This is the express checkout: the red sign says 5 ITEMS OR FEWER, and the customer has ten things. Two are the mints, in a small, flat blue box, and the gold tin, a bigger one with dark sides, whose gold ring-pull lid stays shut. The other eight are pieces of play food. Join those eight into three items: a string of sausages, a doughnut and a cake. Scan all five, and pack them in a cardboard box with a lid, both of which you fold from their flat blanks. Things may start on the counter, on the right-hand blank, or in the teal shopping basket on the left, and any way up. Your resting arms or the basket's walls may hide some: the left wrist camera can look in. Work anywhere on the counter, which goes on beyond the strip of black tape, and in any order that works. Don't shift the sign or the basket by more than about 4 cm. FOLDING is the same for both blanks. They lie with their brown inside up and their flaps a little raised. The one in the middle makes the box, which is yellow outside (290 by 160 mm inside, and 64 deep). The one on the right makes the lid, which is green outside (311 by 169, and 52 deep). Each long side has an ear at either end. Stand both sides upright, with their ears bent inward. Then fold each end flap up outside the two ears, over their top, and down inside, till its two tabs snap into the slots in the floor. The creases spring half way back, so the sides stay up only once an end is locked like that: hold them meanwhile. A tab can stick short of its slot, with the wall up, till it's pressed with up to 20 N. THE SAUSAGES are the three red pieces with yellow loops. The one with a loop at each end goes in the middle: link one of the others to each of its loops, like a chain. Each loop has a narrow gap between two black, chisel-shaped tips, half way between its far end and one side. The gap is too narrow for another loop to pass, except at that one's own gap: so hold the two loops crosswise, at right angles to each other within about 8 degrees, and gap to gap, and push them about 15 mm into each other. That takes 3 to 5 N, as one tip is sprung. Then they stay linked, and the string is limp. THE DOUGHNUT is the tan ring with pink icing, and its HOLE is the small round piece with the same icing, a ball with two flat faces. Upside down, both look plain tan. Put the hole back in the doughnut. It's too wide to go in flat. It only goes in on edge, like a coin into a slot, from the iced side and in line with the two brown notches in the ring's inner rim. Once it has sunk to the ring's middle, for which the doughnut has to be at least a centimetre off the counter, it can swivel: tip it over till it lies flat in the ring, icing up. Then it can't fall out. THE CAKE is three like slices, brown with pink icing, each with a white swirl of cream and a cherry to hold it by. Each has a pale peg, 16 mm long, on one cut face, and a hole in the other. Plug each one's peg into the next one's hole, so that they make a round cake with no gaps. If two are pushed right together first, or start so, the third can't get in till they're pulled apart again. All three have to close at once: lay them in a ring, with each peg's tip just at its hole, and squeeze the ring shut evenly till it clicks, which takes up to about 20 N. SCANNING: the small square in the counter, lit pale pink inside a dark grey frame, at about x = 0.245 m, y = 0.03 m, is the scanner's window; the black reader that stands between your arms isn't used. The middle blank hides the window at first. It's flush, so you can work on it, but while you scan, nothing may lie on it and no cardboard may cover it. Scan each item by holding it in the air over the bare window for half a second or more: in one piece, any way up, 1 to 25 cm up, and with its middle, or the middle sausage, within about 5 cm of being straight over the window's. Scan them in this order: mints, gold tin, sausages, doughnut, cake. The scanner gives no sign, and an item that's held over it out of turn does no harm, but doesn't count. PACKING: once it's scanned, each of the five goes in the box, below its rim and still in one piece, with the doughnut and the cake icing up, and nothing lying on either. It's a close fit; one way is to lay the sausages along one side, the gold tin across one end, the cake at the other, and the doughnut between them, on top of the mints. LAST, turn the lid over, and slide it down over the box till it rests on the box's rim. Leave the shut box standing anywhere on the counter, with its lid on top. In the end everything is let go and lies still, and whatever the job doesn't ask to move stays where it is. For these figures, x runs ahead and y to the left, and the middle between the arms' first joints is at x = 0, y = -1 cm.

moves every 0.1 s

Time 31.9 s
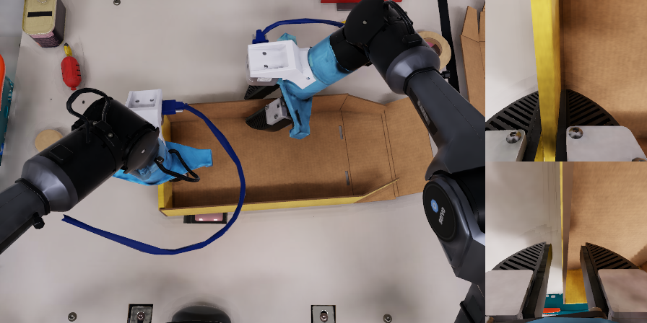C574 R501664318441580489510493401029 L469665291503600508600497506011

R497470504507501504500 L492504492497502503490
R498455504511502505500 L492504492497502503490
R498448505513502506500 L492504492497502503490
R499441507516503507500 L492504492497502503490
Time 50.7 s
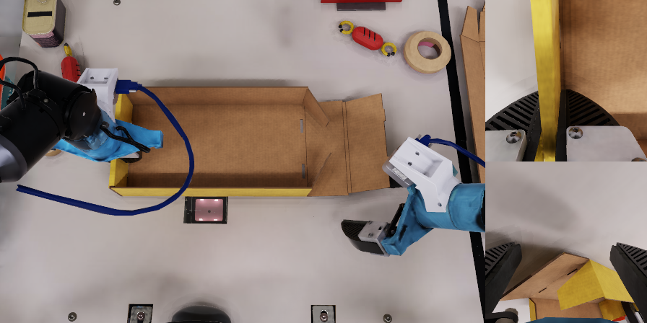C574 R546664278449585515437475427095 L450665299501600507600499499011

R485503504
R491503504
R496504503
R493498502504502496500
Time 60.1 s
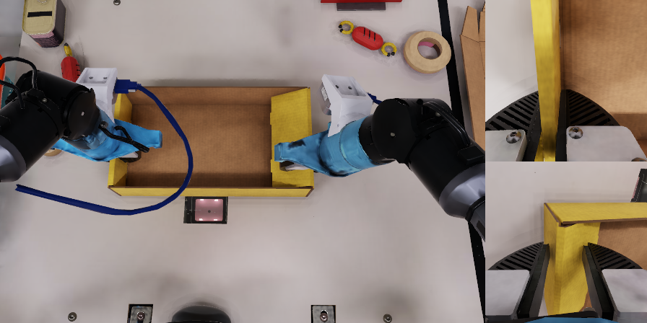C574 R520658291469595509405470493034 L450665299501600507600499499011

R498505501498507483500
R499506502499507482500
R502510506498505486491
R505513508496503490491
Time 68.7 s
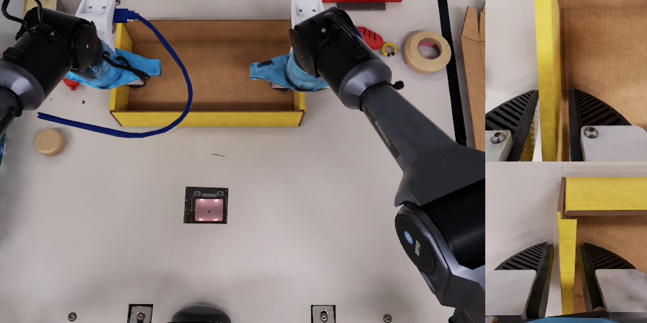C574 R522669330499597524400499500026 L448665333501596527600499498032

R500453499505500502500 L500452499505500499540
R502433497506499503500 L498434498506500498527
R503422496508499503500 L495429496507500499508
R514435481508498502500 L474449490503494500500
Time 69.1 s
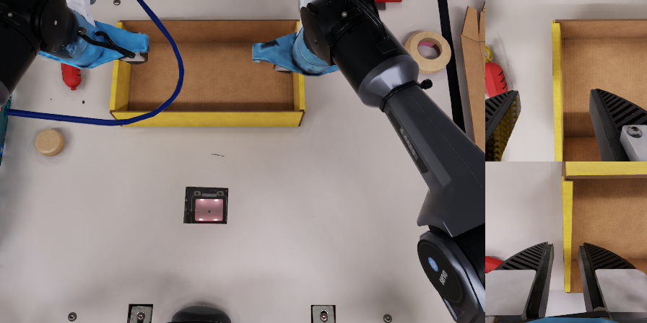C574 R522650330496595531400496499026 L447644334503593536600497499065

R526452466508498501500 L454471486499489500500
R538473453507498499500 L438494484495484500500
R545487451508498499500 L432507482494483501500
R546492452509497499500 L432515480493483501500
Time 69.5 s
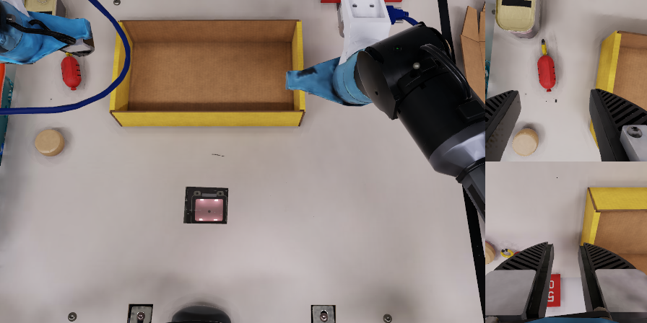C574 R534641315495592538400496497026 L427639331497594535599497516065

R546493453510497499500 L433516480494484500500
R545491453510497498500 L433515482495484500500
R544491452510497498500 L433513483495484499500
R544491452510497498500 L435512484496484499500
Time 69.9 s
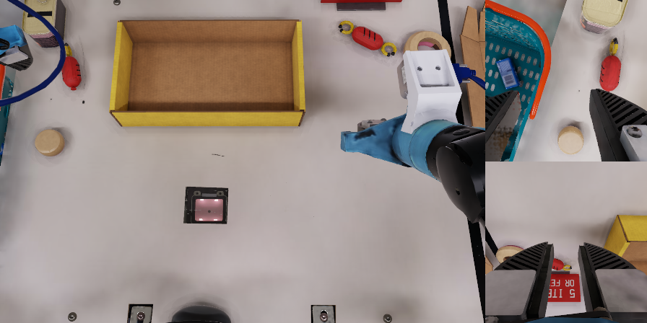C574 R548640300496589546400499495026 L406643327491595530594499533065

R543493451509497499500 L436513484496485499500
R526495468506497500500 L437516484495485498500
R510496485504498501500 L436518485495484498500
R500497496 L443527487495485497500
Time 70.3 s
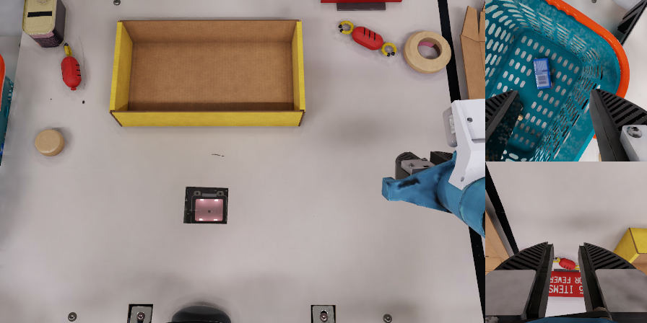C574 R559638288496585552400500492026 L380646322485596525585499552065

R499497499 L451535488495487497500
R499498500 L471547492495493497500
R499498500 L486554498497497498500
R499498500 L498558500497500498500
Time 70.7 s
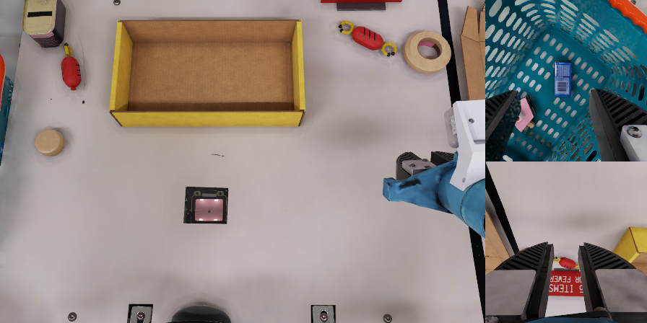C574 R559638288496585552400500492026 L369656320484597521580500560065

R499498500 L503561500497500498500
R499498499 L504561499497500498500
R499498499 L503560498
R499498500 L503560498
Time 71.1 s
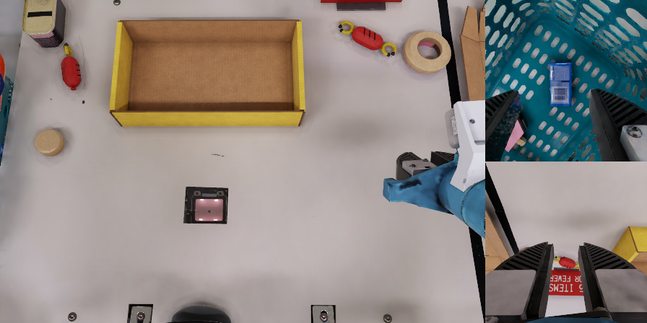C574 R559638288496585553400500492026 L369676320486597519581500559065

R499498500 L503560498
L503560497497500498500
L503560496497500498500
L503542495497500499500
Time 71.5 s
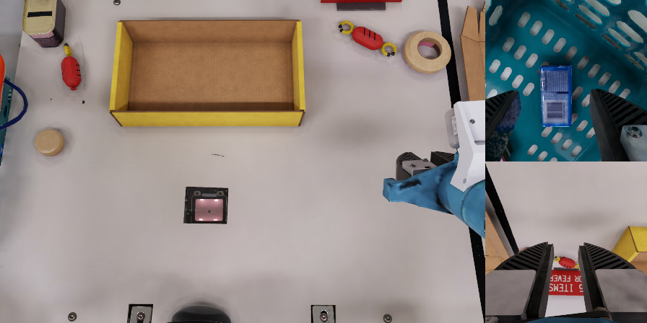C574 R559638288495585553400500492026 L370694321487597518581500559065

L503524495
L503511495
L503507496
L503507495
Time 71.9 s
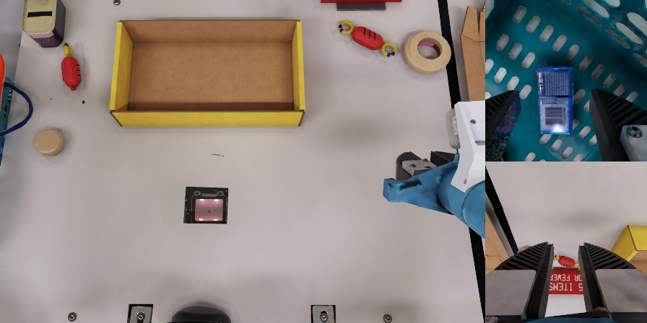C574 R558638288495585553400499492026 L370696321487597518581500559065

L503507495
L503507495
L503507495
L503507495
L503507495
L503507495
L502506495
L501504497
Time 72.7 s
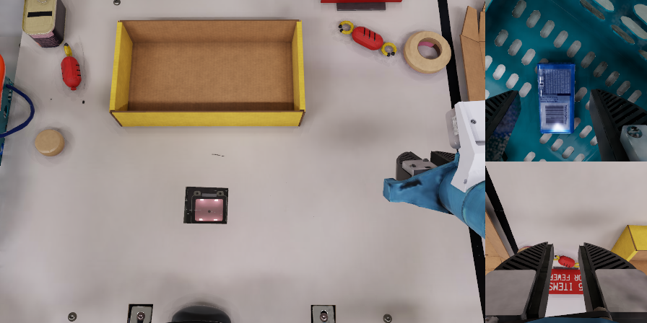C574 R558638288495585553400499492026 L370697320487598517580500559065

L501502498
L501501499
L501501499
L501501498
L501501498
L501501498
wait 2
L502509498
L503516498500501500500
L502521498
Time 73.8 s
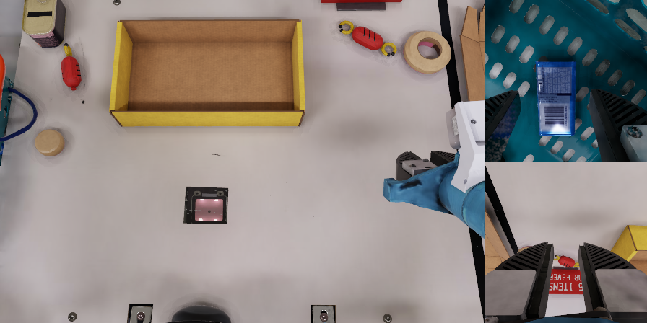C574 R558638288495585553400499492026 L370700319487598517580500559065

L502522498
L501514499
L501507500
L500502501
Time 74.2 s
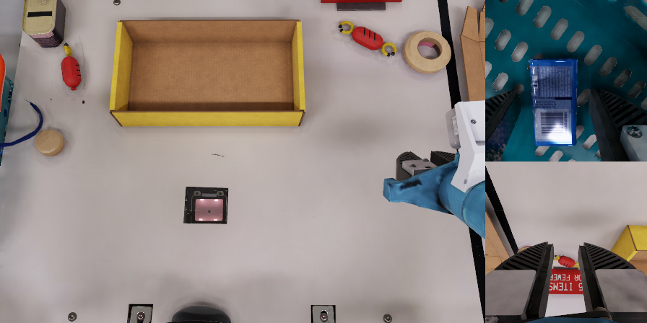C574 R558638288495585553400499492026 L371704319487598517581500559065

L501502500
L501502500500500499460
L501502500500500499460
L501502500500501500460
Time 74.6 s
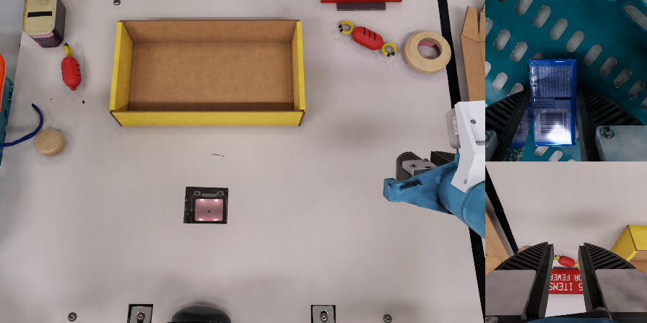C574 R558638288495585553400499492026 L371704319487598517581500559040

L501502500500501500461
L501502500500500499461
L501502500500500499461
L501479500500501500490
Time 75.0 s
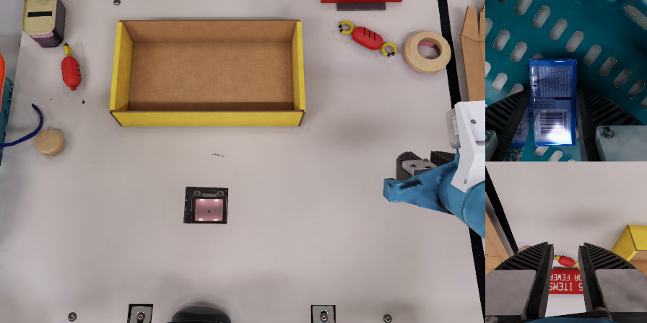C574 R558638288495585553400499492026 L371704319487598517581500559040

L502456500501501500490
L502437499502500501490
L501427501503500501490
L501426501503500501490
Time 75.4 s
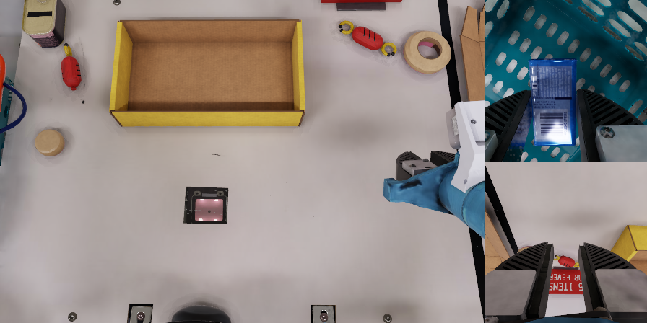C574 R558638288495585553400499492026 L370687318486597518581501559040

L502427500502500501490
L502426501503501501490
L503424502504501501490
L505425501504501501490
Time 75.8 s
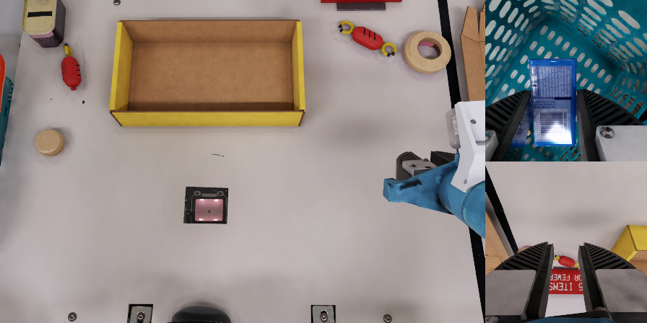C574 R558638288495585553400499492026 L370664318484597520580501560040

L506425500503501500490
L524437495503504500490
L540448490502507499490
L558467486502510498490
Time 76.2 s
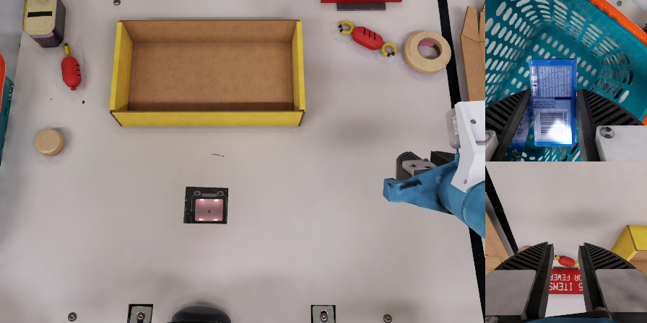C574 R558638288495585553400499492026 L376645317484596524583500556040

L566483482501511498490
L570493479500511497490
L569495480501511497490
L567493483502511498490
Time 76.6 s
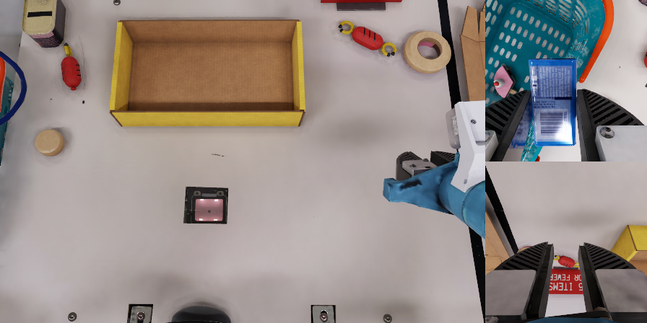C574 R558638288495585553400499492026 L399643309490596524589498545040

L566492484503510499490
L566492484503510498490
L565492483503510499490
L564492482503510499490
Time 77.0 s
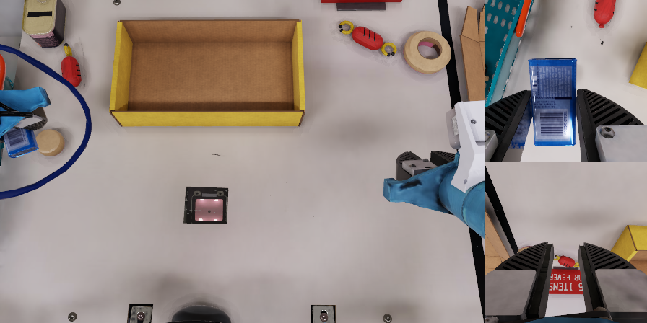C574 R558638288495585553400499492026 L421642303494596526594497534040

L565493481503510499490
L564493480502510498490
L564493480502510498490
L564493479501510498490
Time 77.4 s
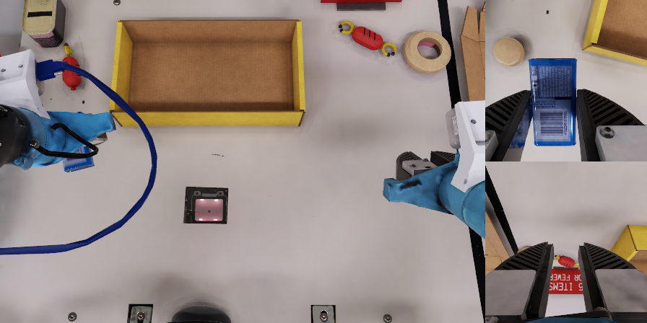C574 R558638288495585553400499492026 L443641297499596529597494522040

L564494478501510498490
L563494477500510499490
L563493479501510499490
L564493480501510499490
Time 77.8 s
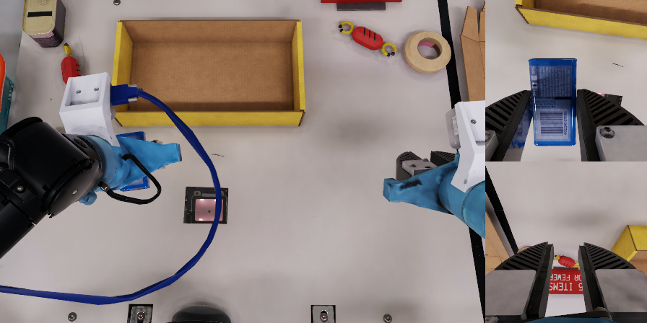C574 R558638288495585553400499492026 L464640289504595529599493510040

L564494480500510499490
L556503482499508500490
L548511485499507500490
L528509491499504501490
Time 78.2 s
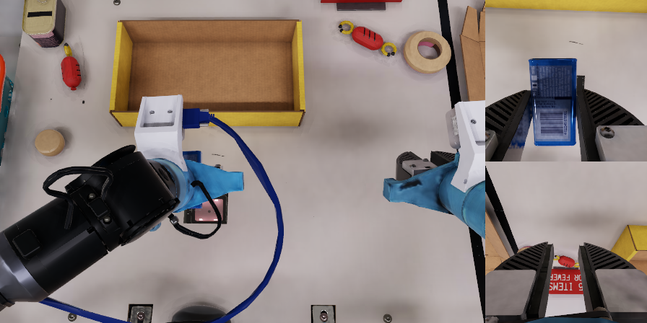C574 R558638288495585553400499492026 L482642283507596527600493500040

L515503497
L507497501
L505496502
L504496501
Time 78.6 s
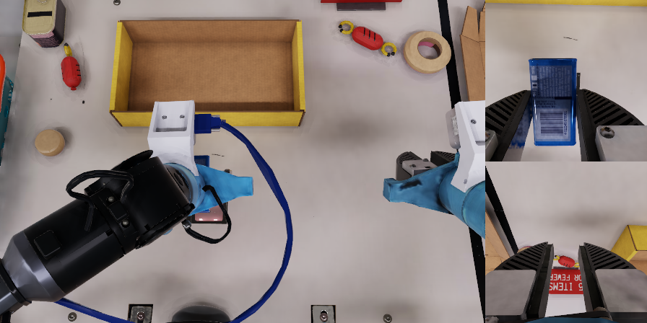C574 R558638288495585553400499492026 L483643282506596527600493500040

L505496501
L505496501
L504496501
L504496501
L504497501
L504497501
L504496501
L504496501
L504497501
L504497501
L504496501
L504496501
L501482510504501497490
L497467519507501495490
L489471537507501497490
L481480551506501499490
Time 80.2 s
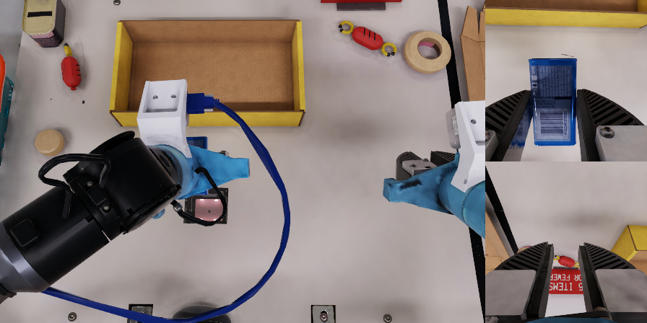C574 R558638288495585553400499492026 L482637290510594532599490500040

L476491558504501502490
L477500559503502504490
L479502559502502503490
L480500560503502502490
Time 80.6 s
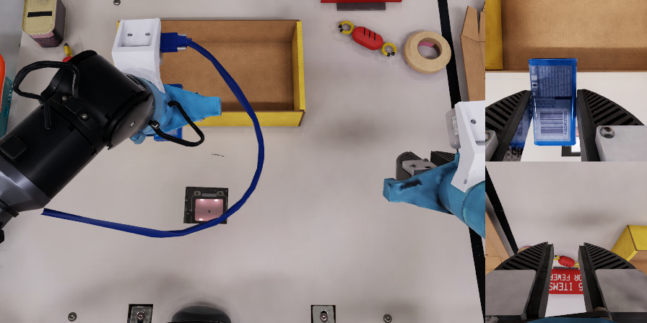C574 R558638288495585553400499492026 L473638309505594534600495500040

L480501560503502502490
L481502560503502503490
L485515548501502503490
L489527536498502502490
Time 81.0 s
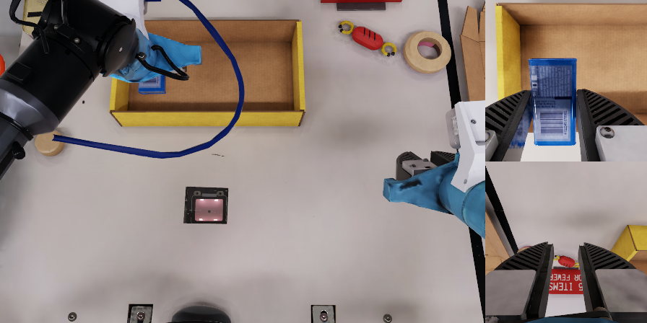C574 R558638288495585553400499492026 L465642328502593536600498500040

L495538520496502502490
L501542511496502501490
L504543505496502501490
L504545503495501501490
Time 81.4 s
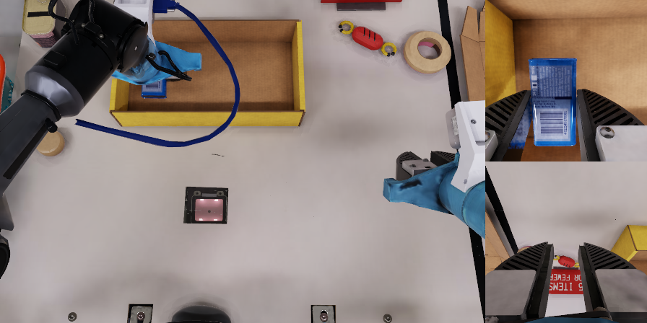C574 R558638288495585553400499492026 L464657331499595530600501498040

L503534502497501500490
L503521501
L503511501
L503508503
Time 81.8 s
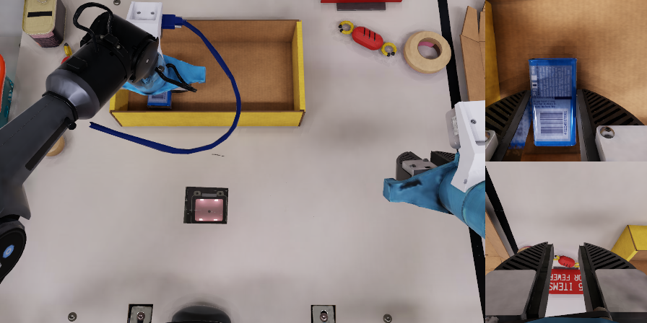C574 R558638288495585553400499492026 L464665331499596528600502497040

L503505502
L502503501
hold
hold
L502500501500500499514
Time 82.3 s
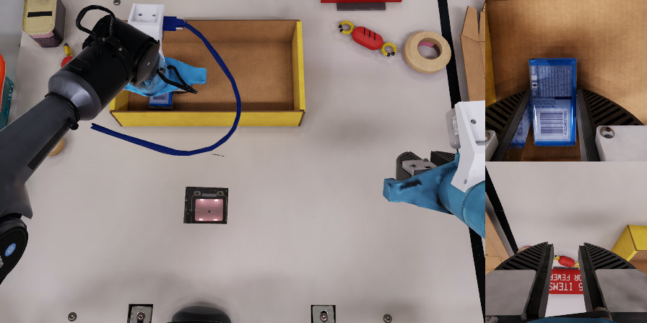C574 R558638288495585553400499492026 L465667331499596528600502497040

L502500501500500499511
L501499501500500499508
hold
hold
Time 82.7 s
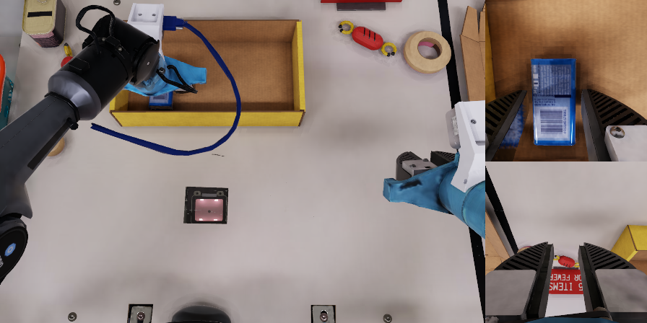C574 R558638288495585553400499492026 L465667331499596528600502497049

hold
hold
hold
hold
hold
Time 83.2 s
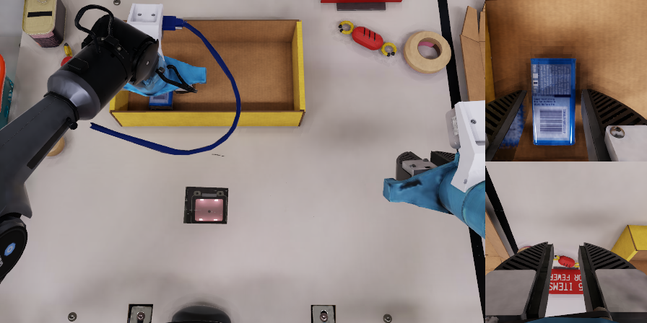C574 R558638288495585553400499492026 L465667331500596528600501498049

L500477500502500500500
L500455500504500499500
L495438502505500498500
L491428505507500498500
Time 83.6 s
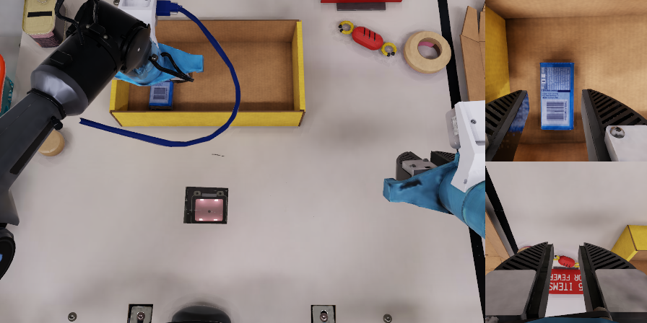C574 R558638288495585553400499492026 L464655332501595532600500498049

L475442514507499499500
L459460521506498500500
L447477527505498501533
L443485530505498501533
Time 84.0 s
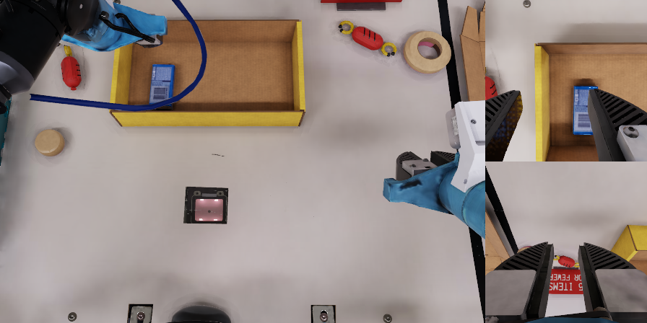C574 R558638288495585553400499492026 L451642340501592539600499500070

L443488531505499501520
L445491533505499501500
L446493534505499501500
L447493535506499501500
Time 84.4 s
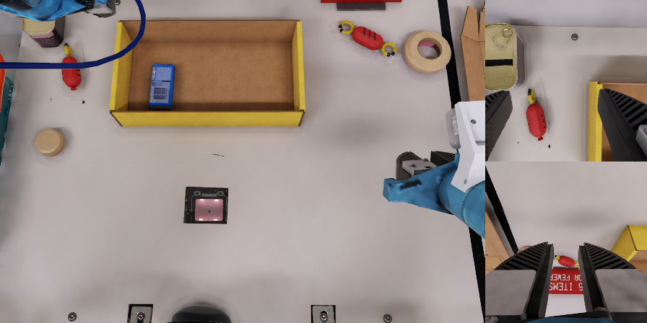C574 R558638288495585553400499492026 L432639351499590544600500502082

L447493535506499501500
L447493534506499501500
L456507528504500501500
L466522521502500501500
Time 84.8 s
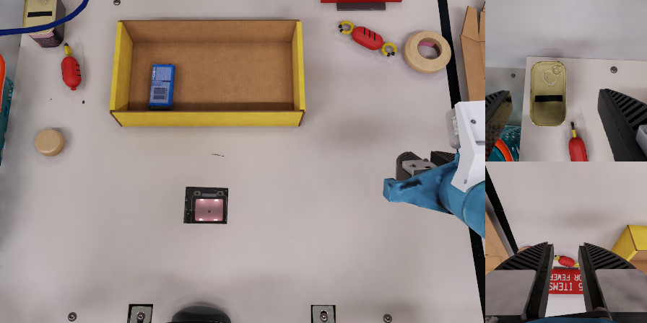C574 R558638288495585553400499492026 L414639362497587550600500505082

L482537512
L495545508
L502532504
L503517502
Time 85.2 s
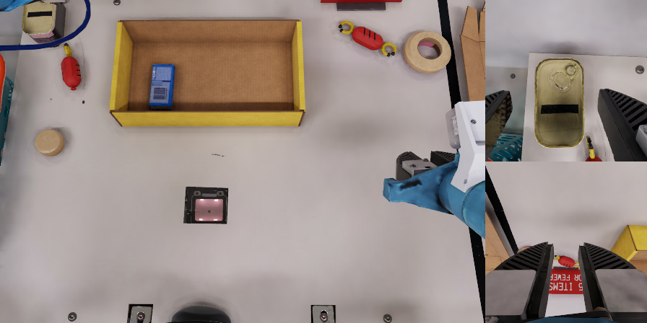C574 R558638288495585553400499492026 L411652364497587549600501504082

L502503502
L502498502
L502498501
L502498501
L502498501
L502498500
L502498500
L502498500
L502498500
L502498500
L502498500
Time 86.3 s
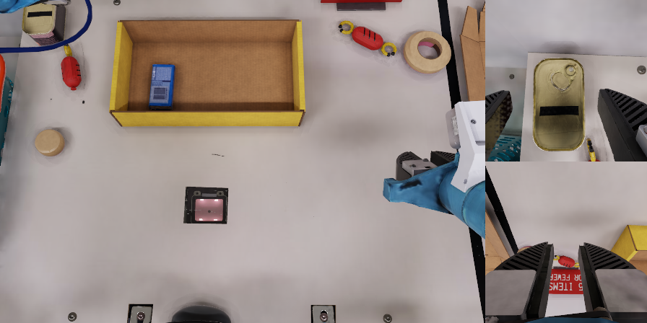C574 R558638288495585553400499492026 L411652364497587549600501504082

L502498500
L502497500
L502497500
L501497501
L501497501
L502510500
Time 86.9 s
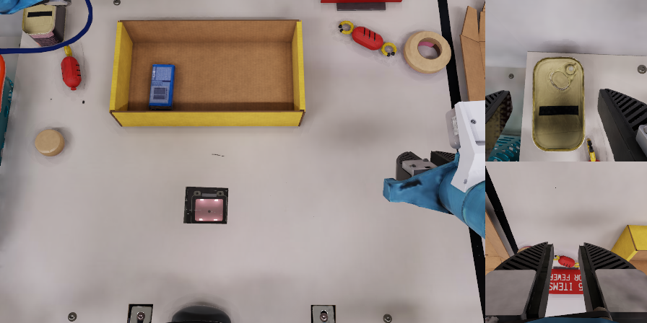C574 R558638288495585553400499492026 L411653364497587549600500504082

L503524500
L503530500
L503529501
L503519502
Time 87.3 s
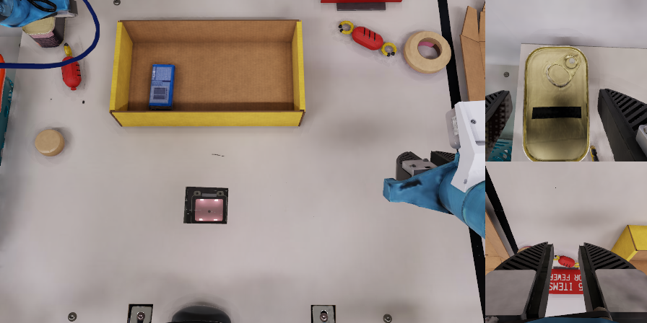C574 R558638288495585553400499492026 L411661364497586550600501505082

L503511502
L503506501
L503504500
L503504500500500500460
